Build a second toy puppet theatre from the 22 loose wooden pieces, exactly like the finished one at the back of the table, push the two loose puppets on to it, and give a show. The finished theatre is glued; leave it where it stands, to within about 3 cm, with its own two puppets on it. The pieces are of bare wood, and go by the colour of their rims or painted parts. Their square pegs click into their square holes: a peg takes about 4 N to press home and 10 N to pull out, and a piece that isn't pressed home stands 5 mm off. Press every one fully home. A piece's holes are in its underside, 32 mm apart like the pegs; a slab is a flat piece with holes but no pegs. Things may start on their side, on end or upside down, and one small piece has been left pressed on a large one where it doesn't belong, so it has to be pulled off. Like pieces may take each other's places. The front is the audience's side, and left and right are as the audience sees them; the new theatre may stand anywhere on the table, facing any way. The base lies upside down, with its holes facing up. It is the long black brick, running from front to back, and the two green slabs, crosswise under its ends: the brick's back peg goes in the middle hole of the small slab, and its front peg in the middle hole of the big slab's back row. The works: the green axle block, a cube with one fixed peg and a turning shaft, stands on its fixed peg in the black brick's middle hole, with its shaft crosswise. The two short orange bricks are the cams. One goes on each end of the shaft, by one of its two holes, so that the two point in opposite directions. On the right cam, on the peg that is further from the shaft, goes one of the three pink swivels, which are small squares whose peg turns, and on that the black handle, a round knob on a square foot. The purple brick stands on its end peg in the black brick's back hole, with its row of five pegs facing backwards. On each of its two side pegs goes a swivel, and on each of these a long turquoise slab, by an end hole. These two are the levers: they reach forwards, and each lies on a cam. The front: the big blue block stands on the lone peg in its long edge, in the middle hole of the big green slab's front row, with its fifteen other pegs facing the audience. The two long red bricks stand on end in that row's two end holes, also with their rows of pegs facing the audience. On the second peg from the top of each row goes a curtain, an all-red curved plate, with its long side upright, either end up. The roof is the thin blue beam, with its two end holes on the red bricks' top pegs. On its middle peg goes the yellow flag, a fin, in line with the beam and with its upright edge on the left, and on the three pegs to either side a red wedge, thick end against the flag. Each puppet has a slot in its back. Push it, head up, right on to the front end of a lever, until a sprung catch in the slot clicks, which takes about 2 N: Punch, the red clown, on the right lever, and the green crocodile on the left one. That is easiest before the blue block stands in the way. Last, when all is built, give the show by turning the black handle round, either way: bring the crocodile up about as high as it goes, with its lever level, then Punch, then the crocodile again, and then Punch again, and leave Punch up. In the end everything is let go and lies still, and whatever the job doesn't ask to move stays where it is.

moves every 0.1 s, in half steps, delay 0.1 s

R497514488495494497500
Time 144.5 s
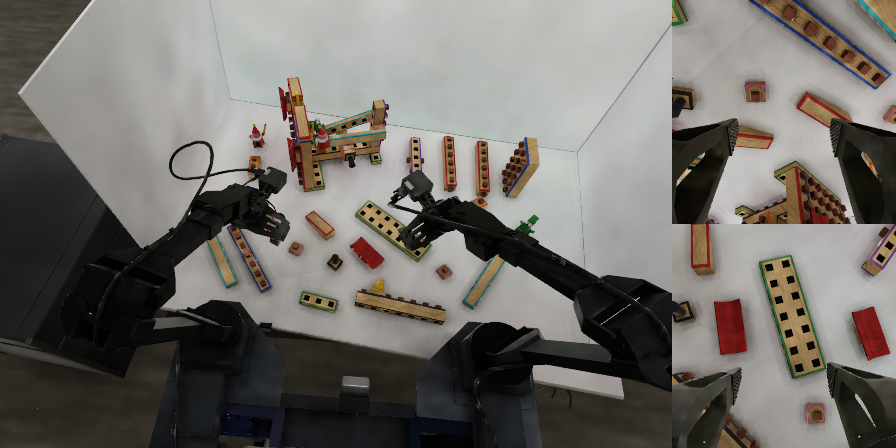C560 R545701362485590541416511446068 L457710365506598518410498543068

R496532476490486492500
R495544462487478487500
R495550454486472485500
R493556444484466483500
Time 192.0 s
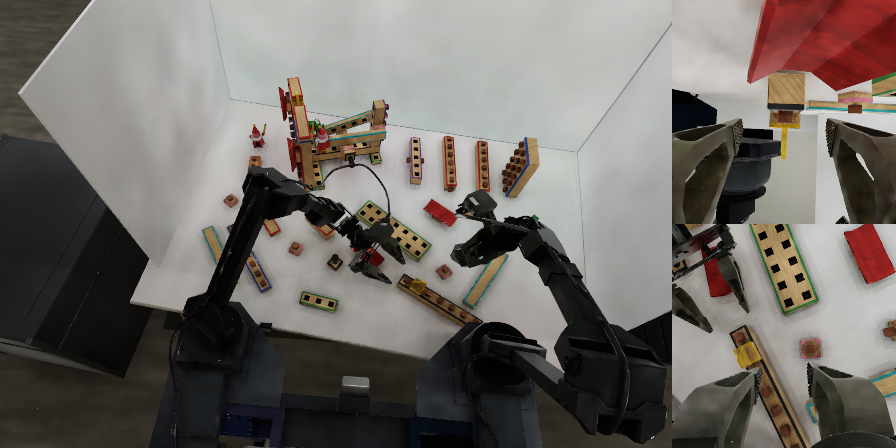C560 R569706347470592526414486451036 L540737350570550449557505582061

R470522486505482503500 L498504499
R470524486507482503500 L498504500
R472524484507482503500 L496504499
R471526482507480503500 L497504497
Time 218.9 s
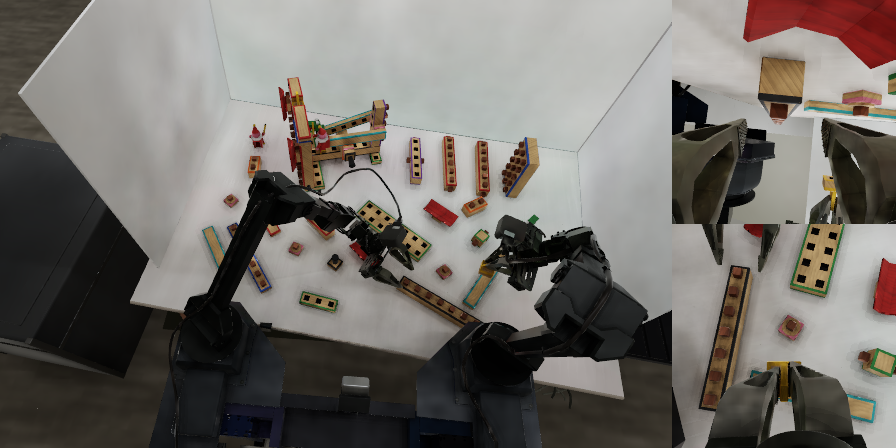C560 R588711343455587522458501409005 L546736346569551450553512584055

R535490490 L481470517500498502500
R534490488502496500495 L481470515500498502500
R533490490 L485470516
R532492486 L480474513499498502500
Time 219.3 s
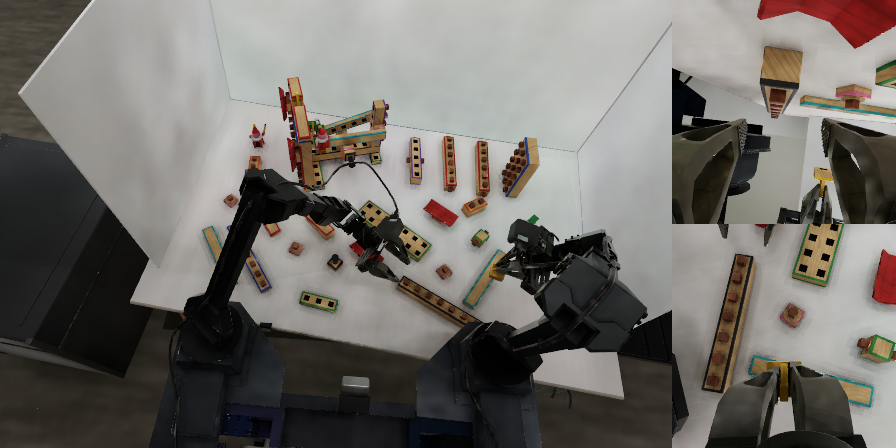C560 R594710340455587521460501408005 L543732349569552451550514585055

R529492485 L480470519499496502500
R531494483500498500495 L475472518499496504500
R531494483 L475472518499494504500
R530494481500496500495 L475470518499494504500
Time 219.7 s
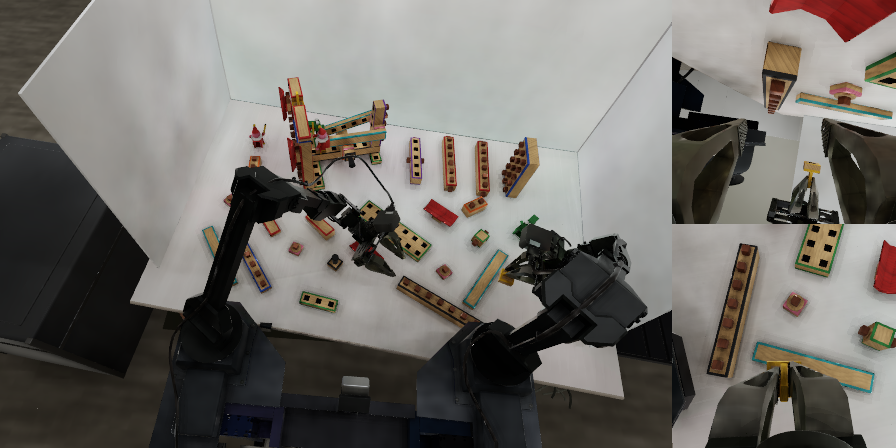C560 R598709337454586521461501408005 L540729352569554452546519587055

R530494481 L475472518499496504500
R532494480500496500495 L475472518501496504500
R528494481 L479474515501496504500
R522504487 L477476516499496504500
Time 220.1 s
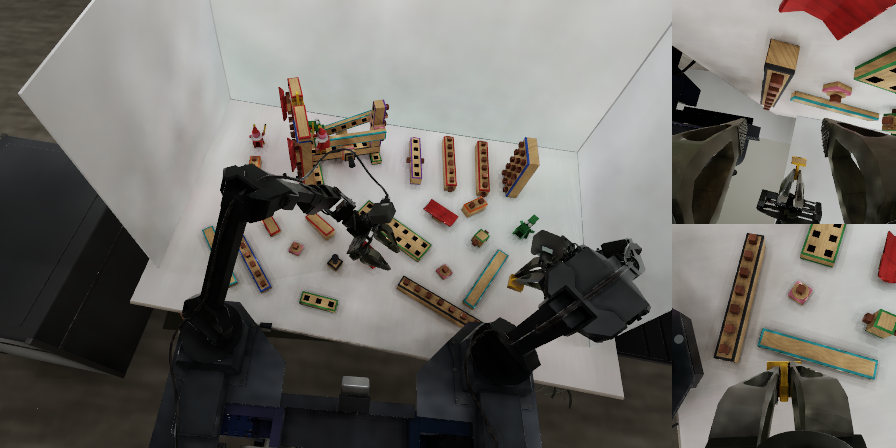C560 R603709333453586520462500408005 L536726354569556453541523588055

R518518490 L475476516499496506500
R516524490 L473476515499494506500
R514528489500498500495 L473476517501494506500
R509530488 L473476515499494506500
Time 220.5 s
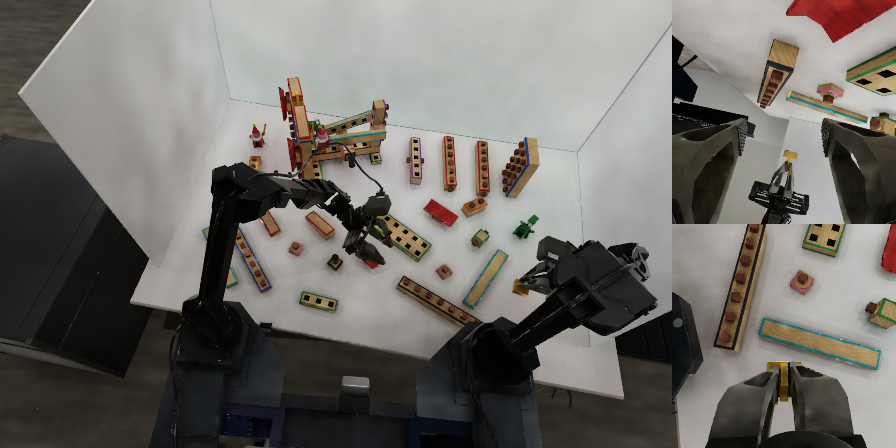C560 R606712331453586520462501407005 L533723357568558455536527589055

R509532484 L473476517499494506500
R507532484 L471476515499494504500
R504520489500500502495 L478482511
R501522494 L480482511501498504500
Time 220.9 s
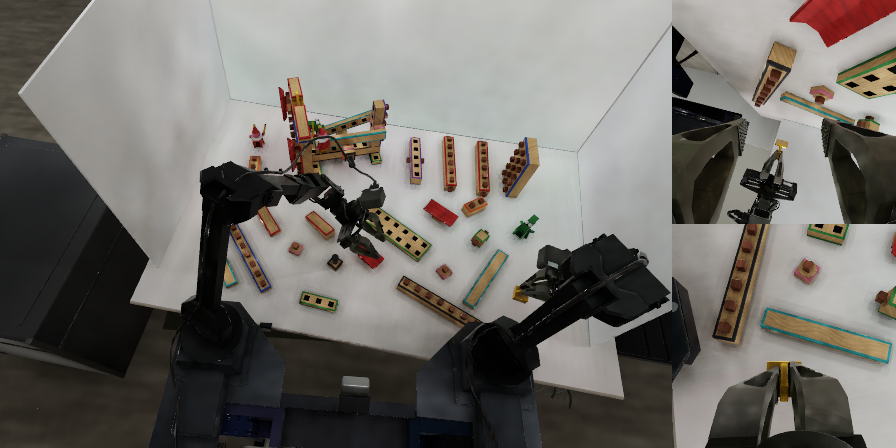C560 R607717329453586519463500407005 L528721360568560457530531590055

R497526495 L476482510499496506500
R495532495 L472478513499494506500
R495534495 L471478517501492506500
R497532495 L468480514499492506500
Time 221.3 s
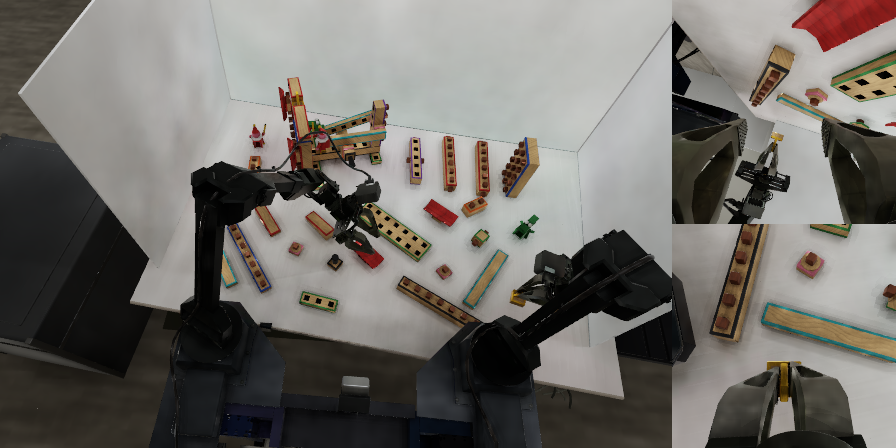C560 R607722329452586519463500407005 L525719362566562459525534591055

R495534495 L471478515499492506500
R495530495 L474480510499496506500
R495526497 L472480511501494506500
R495524497 L469482509499492506500
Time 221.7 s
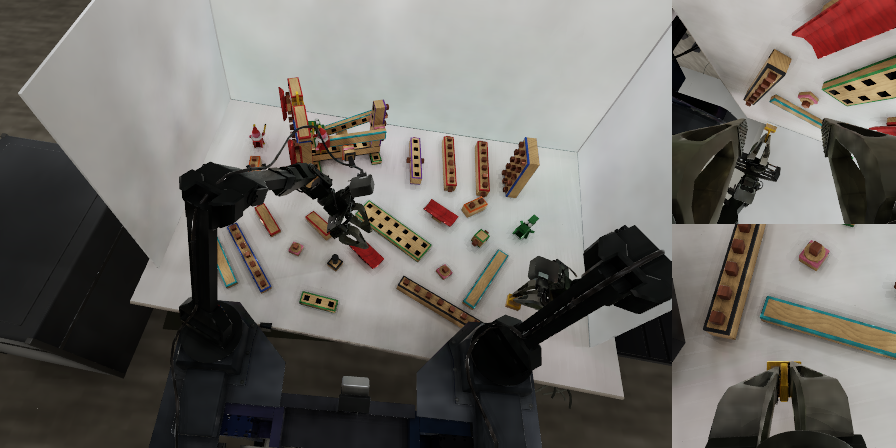C560 R607728328452586519463500407005 L520716364565565461518537591055

R495526497 L468482512500492508500
R495526495 L466484512500492508500
R495526497 L466482512500492508500
R495524497 L467482510499492506500
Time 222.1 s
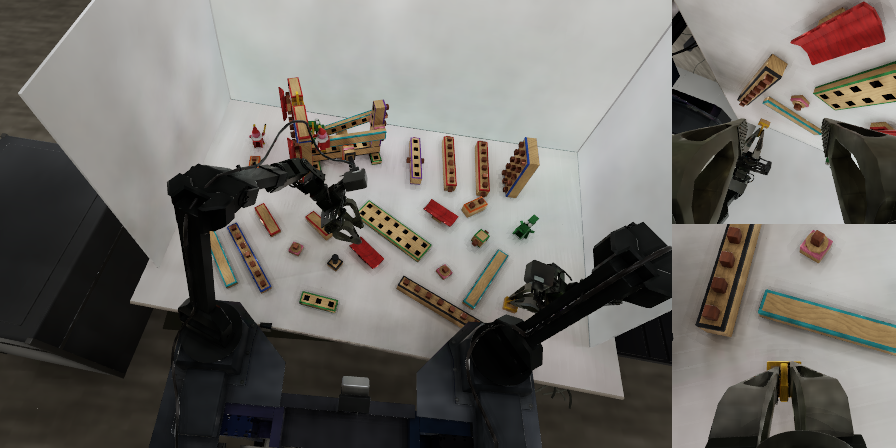C560 R607732328453586520463500407005 L515714366564568464510539591055

R497514497 L465484510499490506500
R495506497 L465484510500490508500
R493500496 L465484510500490508500
R497500497 L465484510500490508500
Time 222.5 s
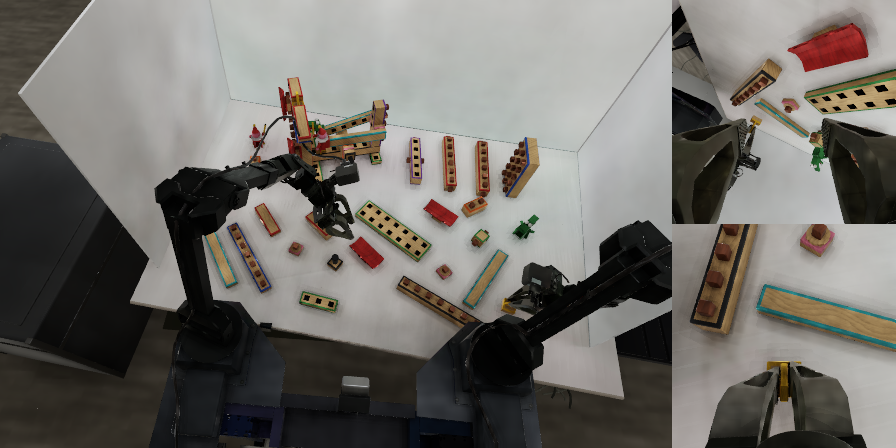C560 R607735328453586520462500407005 L510712368563570467501542591055

R495500497 L465486508500490508500
R495500497 L471486509500492508500
R495498497 L471488507500494508500
R497498497 L467486508500492508500
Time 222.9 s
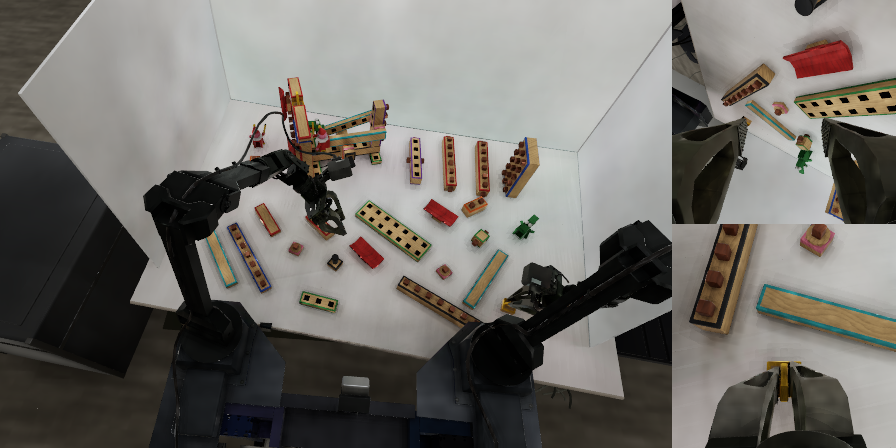C560 R607735328453586520462500407005 L505710369561573470492543590055

L463486509500490508500
R495498497 L463488509500488508500
R495498497 L463486509500488508500
R495498497 L472490504501492506500
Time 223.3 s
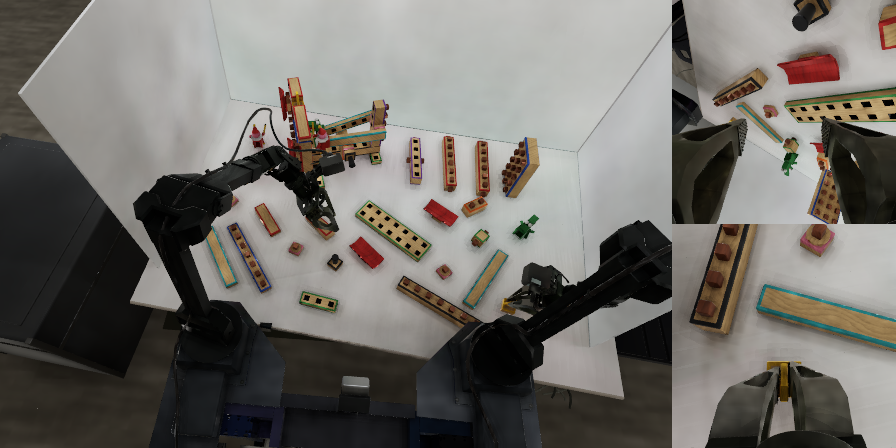C560 R607735328453586520462500407005 L499708371559576473483544588055

R497498497 L471490507501492506500
L468492503500492508500
R495498497 L464490504498488509500
R495498497 L462490505498488511500
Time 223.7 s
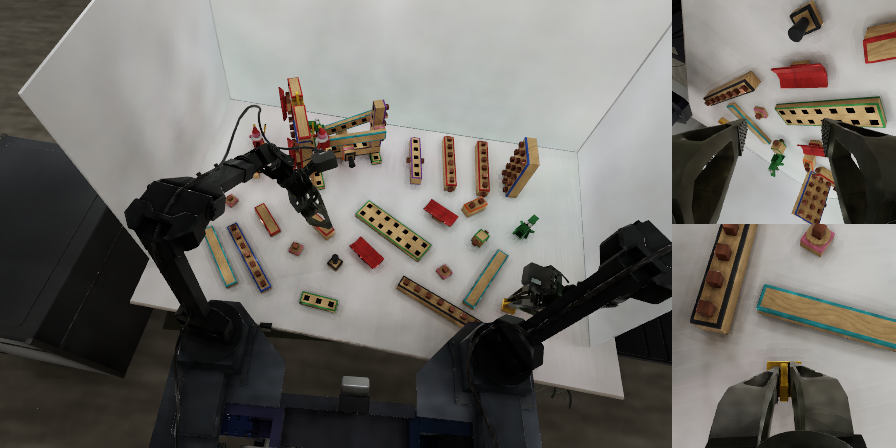C560 R607735328453586520462500407005 L495706372557579477474544586055

L462488505500488510500
L476494502501494506500
L476494502501494506500
R497498497 L468492503500490508500
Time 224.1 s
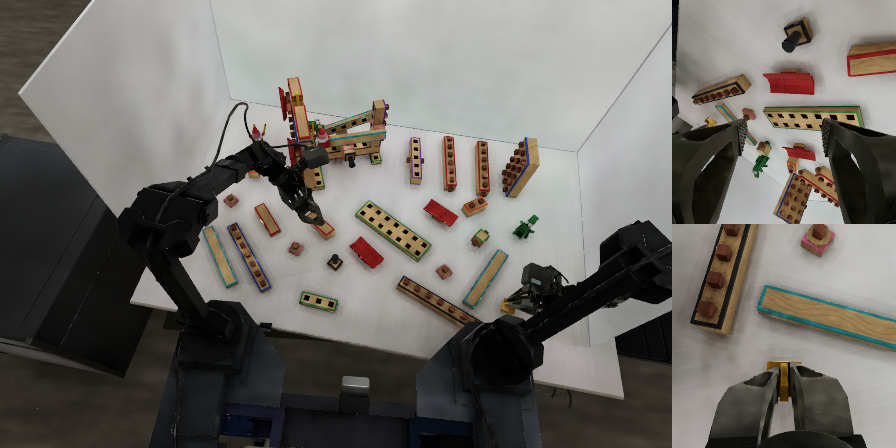C560 R606735328453586520462500407005 L490705372554581480466544583055

L464492504500488508500
L462492503500486508500
L464492502500488508500
L464490502500488510500
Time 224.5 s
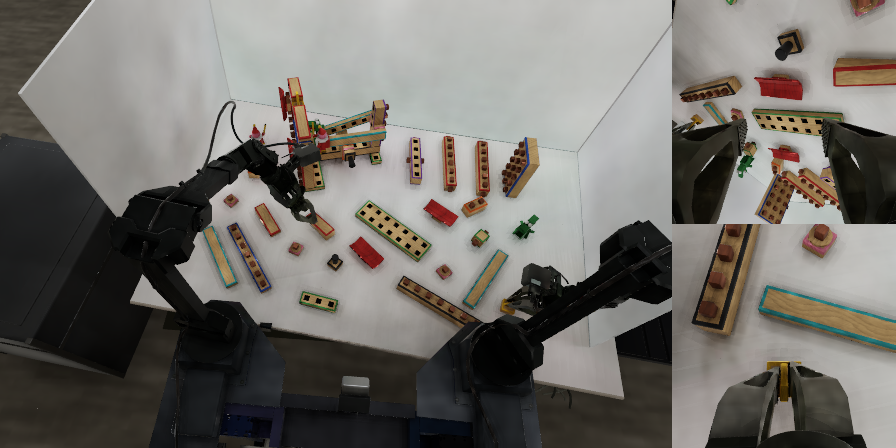C560 R606735328452586519463500407005 L485703373552584483457543579055

L463492500498488511500
L463494500498488511500
L463494500500486508500
L466494502500488508500
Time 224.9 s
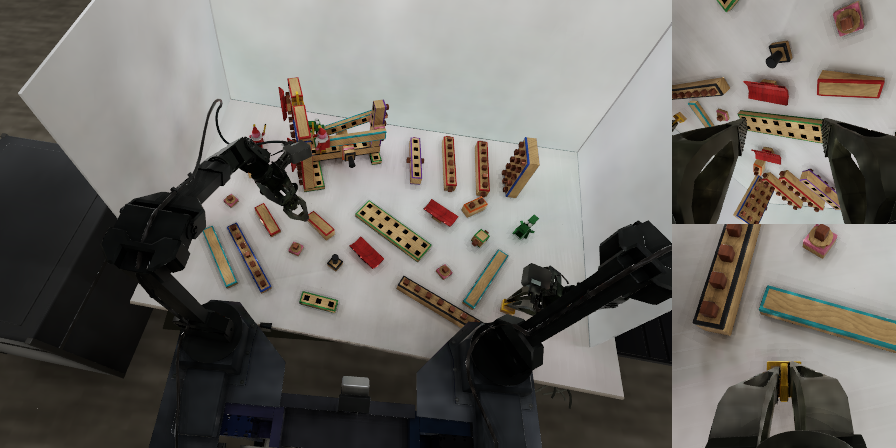C560 R606735328452586519463500407005 L479702373548587487447541574055

L464494502500486508500
L463494500500488508500
L461494499500486510500
L460494497498486511500
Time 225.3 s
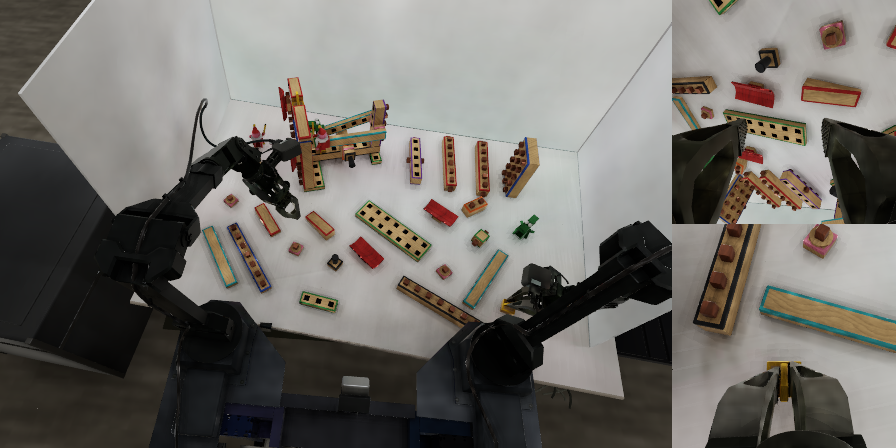C560 R606735328452586519463500407005 L473700374545589491438539568055

L469498497498488509500
L469496497500488508500
L467494498500486508500
L461494499500484510500
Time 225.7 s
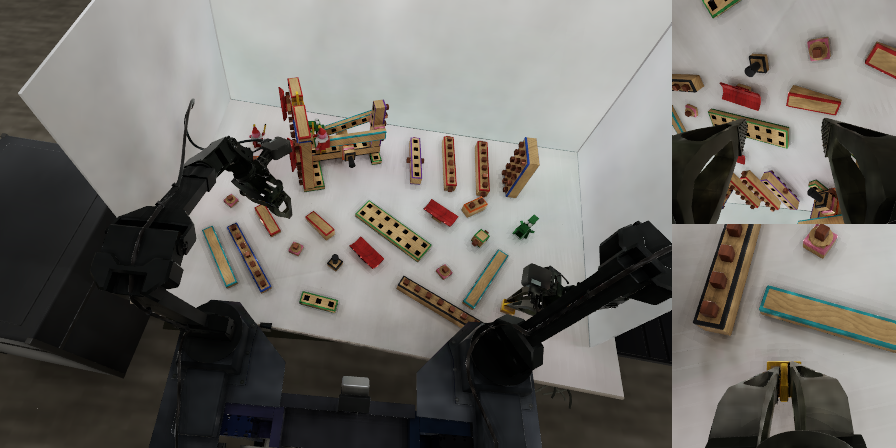C560 R606735328452586519463500407005 L468699373541591494430536562055

L461496499500484510500
L467496499500488508500
L467496498500488508500
L466496496500486508500
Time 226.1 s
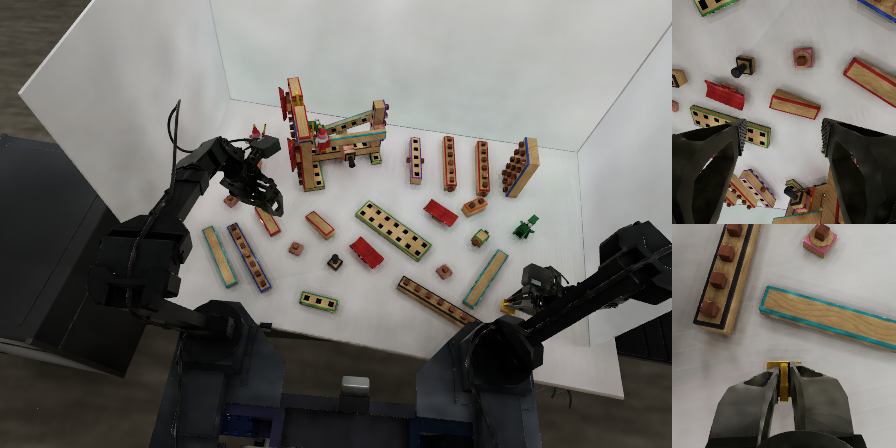C560 R606735328452586519463500407005 L462697373537593497422533554055

L462494496500484510500
L462496496500484510500
L470498497500490508500
L469498497500490508500
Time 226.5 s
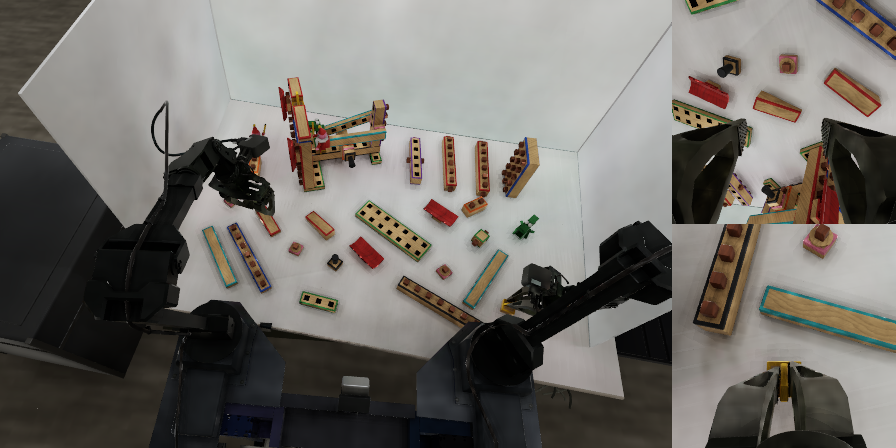C560 R606735328452586519463500407005 L457696372533595501416529545055

L466498494500486508500
L462496495500482508500
L462494495500482510500
L470498495500488508500
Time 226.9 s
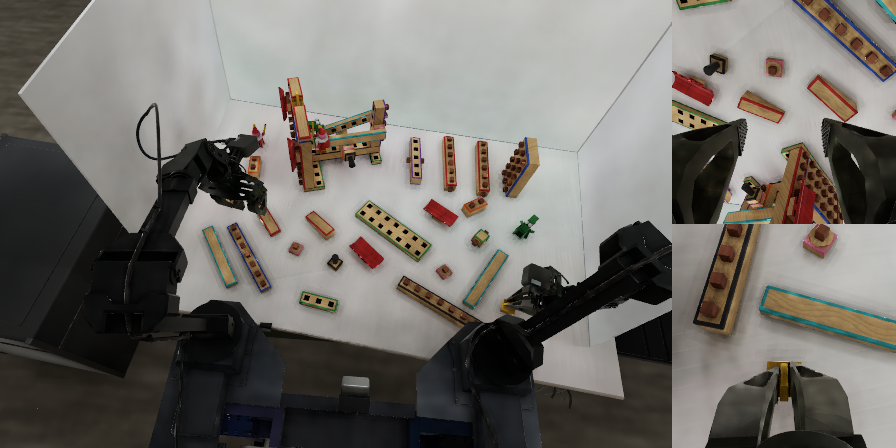C560 R606735328452586519463500407005 L452695371528596504410525536055

L472498494499490506500
L468498493500486508500
L463496492500482508500
L461498491498482511500
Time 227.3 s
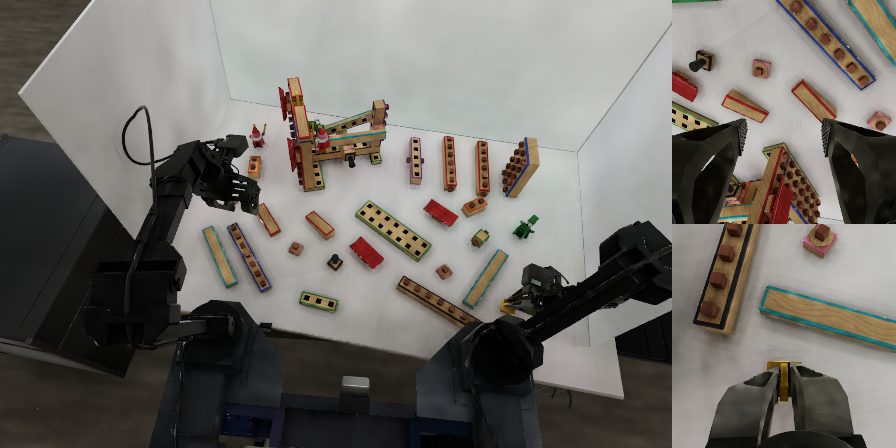C560 R606735328452586519463500407005 L447693370524597507406521527055

L470498495500490508500
L471500492500490508500
L469500489498486509500
L463496490500482508500
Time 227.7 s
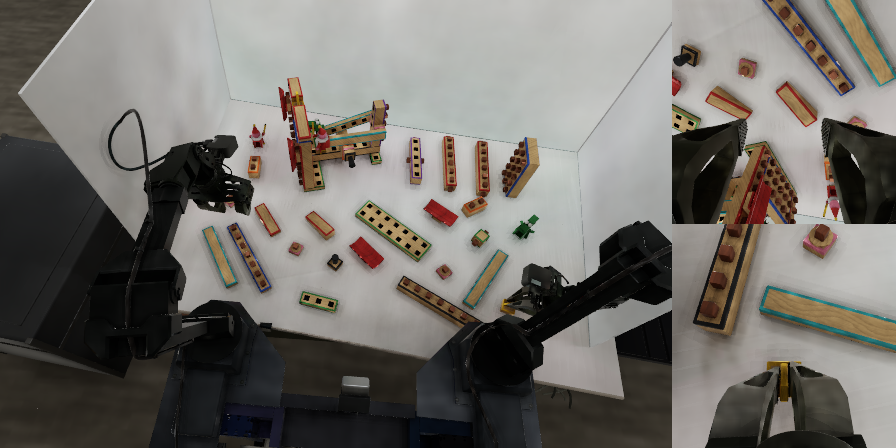C560 R606735328452586520463500407005 L443692369519598509403517518055

L461496491500482508500
L471500492499488506500
L471500492500488508500
L471500488498486509500
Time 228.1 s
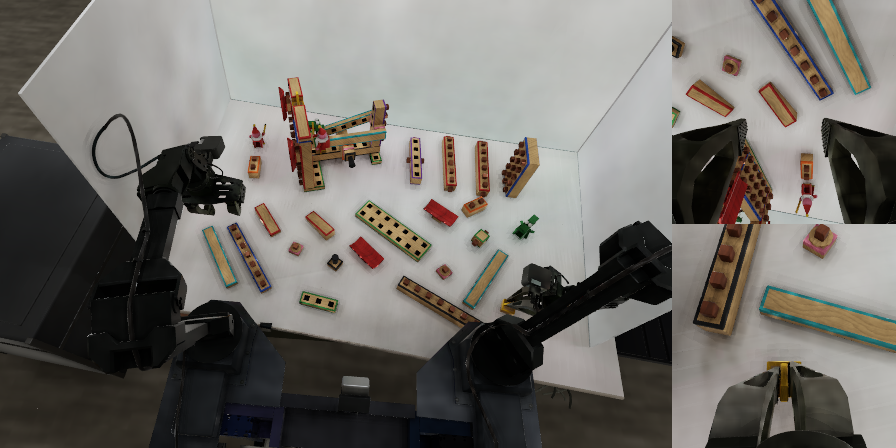C560 R606735328452586520463500407005 L438691367515598512401514508055

L467498489500484508500
L469498491500486508500
L471498492500488508500
L475500491497488507500
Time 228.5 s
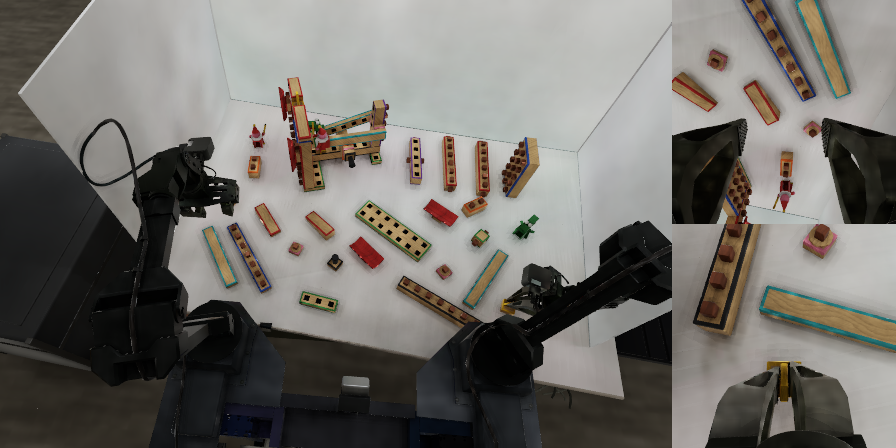C560 R606735328452586520463500407005 L433690365510599514401510498055

L475502491497490507500
L476500493499492506500
L478500493499492506500
L480502492499492506500
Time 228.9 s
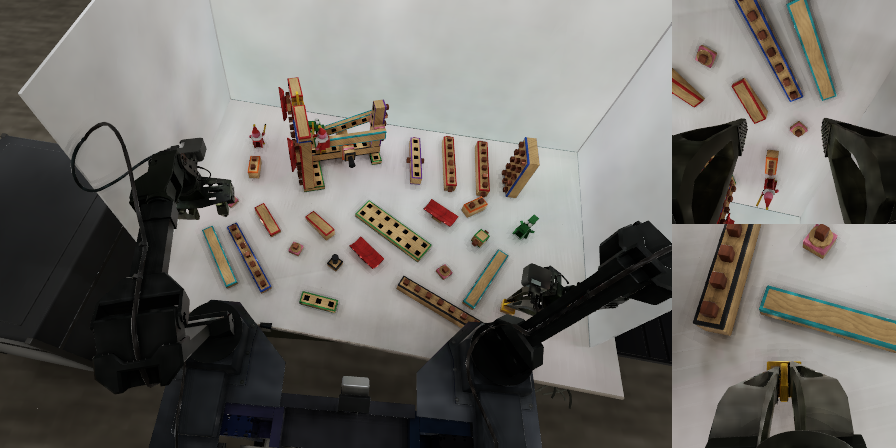C560 R606735328452586520463500407005 L430689364506599515401508491055

L480502494499492506500
L480502494499494504500
L481504496499494504500
L482504494497494505500
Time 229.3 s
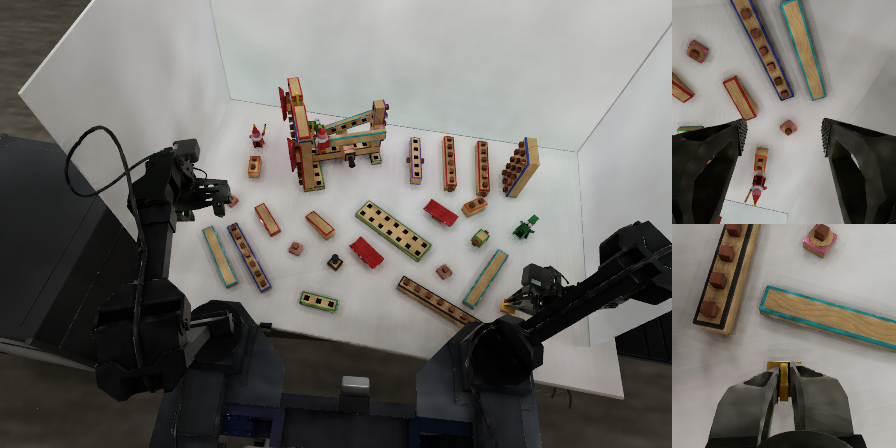C560 R606735328452586520463500407005 L428688363504599516401506486055

L487504497497498505500
L487504497497498505500
L485504495497496505500
L485502495499494504500
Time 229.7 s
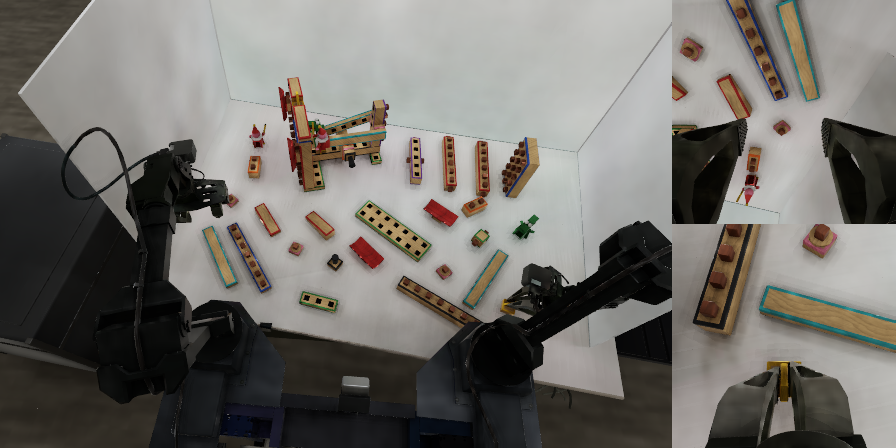C560 R606735328452586520463500407005 L427688362502599516402505483055

L483500496499494504500
L482504494497494505500
L484504493497494505500
L482502494499494504500
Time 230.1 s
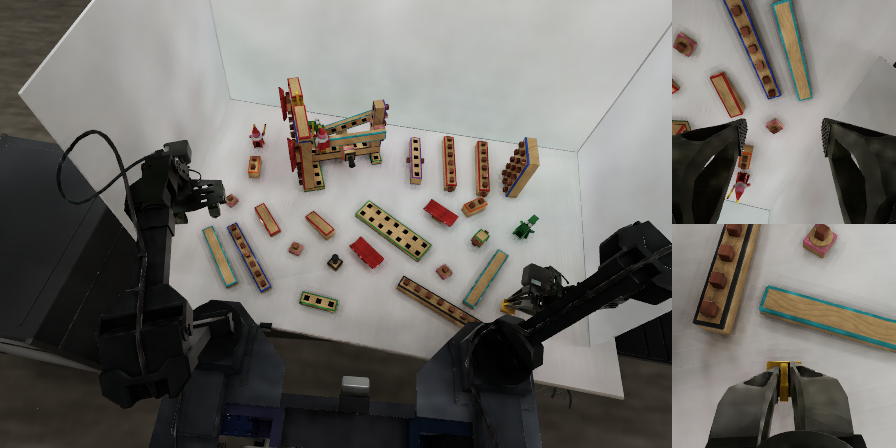C560 R606735328452586520463500407005 L425687361500599517402503478055

L485504495
L489506498
L492504500
L492506500
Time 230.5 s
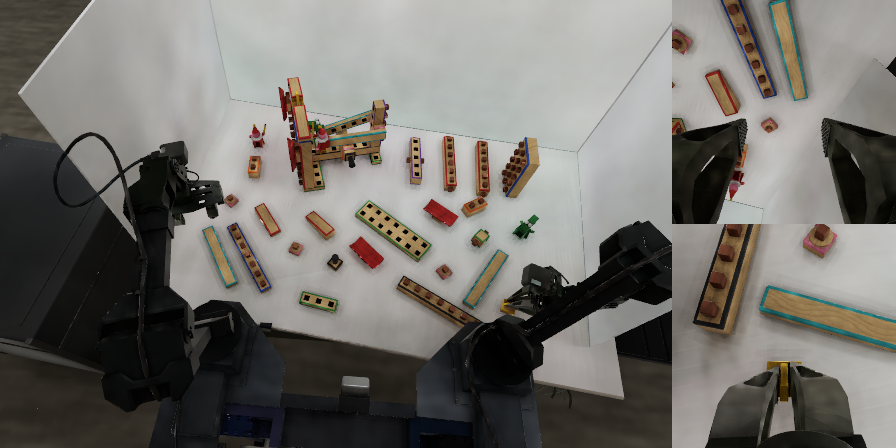C560 R606735328452586519463500407005 L424687361499598517403503476055

L492506500
L494506499
L492506500
L492506500
L492506502
L494506499
L492504502
L492504500
L494506499
L492506502
L494506501
L494506499
L492506500
L492504502
L492506502
L494506499
L492506500
L492506500
L492506502
L494506501
L492506502
R499508504499496496495 L492504502
R497516507499492494495 L494506501
R499514506499492496495 L494506501
R497514505500494498495 L492504502
R501514506499496496495 L494506499
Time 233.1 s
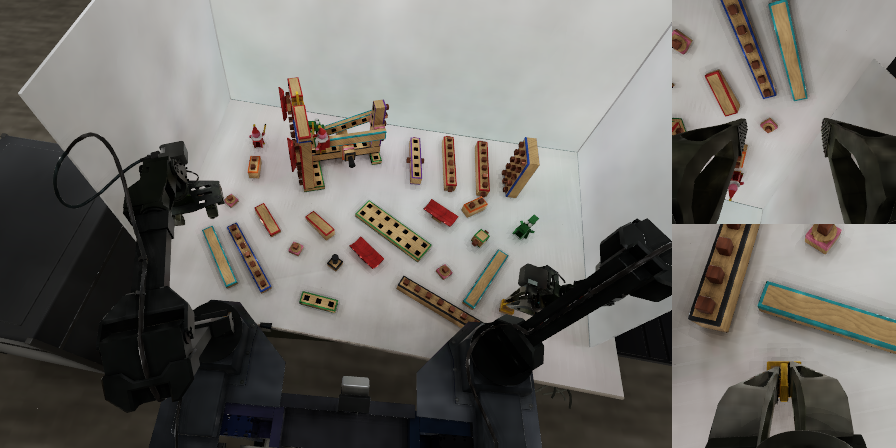C560 R606737328454587518465501406005 L424687360499598517403503476055

R501516506499496496495 L492504502
R504512507 L494506499
R503510505 L492506500
R503510503 L492504502
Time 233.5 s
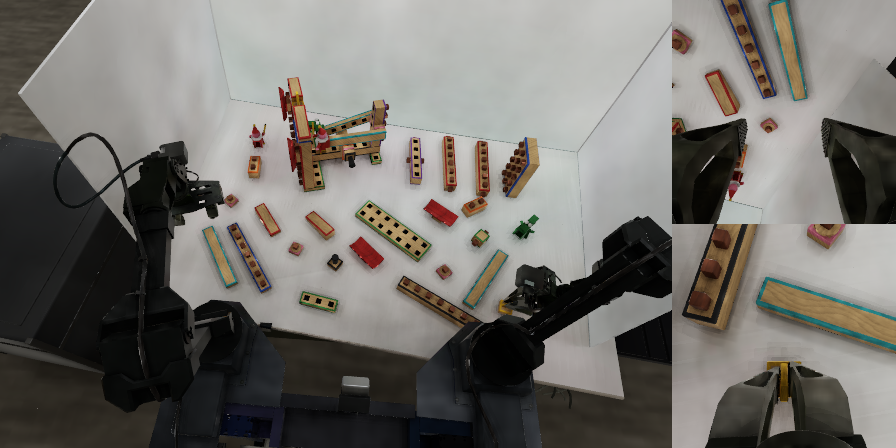C560 R606739329454587517466500406005 L424687360499598517403503476055

R503510503 L494508501
R503508503 L492506502
R503504503 L492506502
R505502505 L494506499
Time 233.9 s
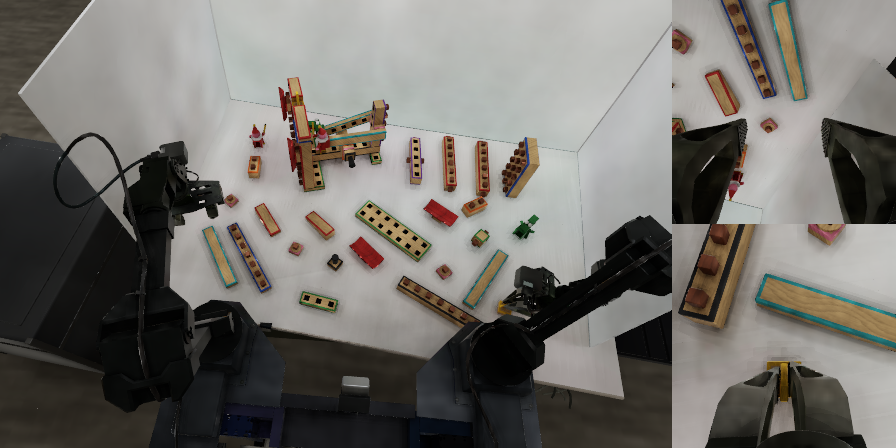C560 R606740328454587517466500406005 L424687360499598517403503476055

R503500503 L494506499
R505500505 L492508500
R505500505 L492506500
R503500503 L494506499
R503500503 L494506499
R501500504 L492504502
R501500504 L492504502
R505500503 L492506502
R503500505 L494508499
R505500505 L494506499
R503500503 L492504502
R503500503 L492504502
R503500503 L492506502
R505500505 L492506502
R505500503 L494506499
R503500503 L492506500
R503500503 L492504502
R503500503 L492506502
R505500505 L492506502
R503500503 L492506502
R503500503 L494506501
R503500505 L494506499
R505500503500498498525 L502506510496502501513
R503500503500498498525 L508506519496500499513
